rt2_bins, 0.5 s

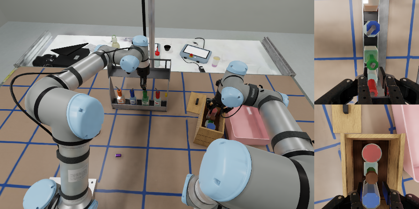R 438 -370 212, 0 2 -100, -26 -97 -2, 42. L 622 34 209, -1 -1 -100, 100 -2 -1, 26. Camera -110 -63 949, 63 1 -78, 4 -100 1

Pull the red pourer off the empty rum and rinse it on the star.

0 128 128 128 128 128 128 136 128 128 128 128 128 128 181
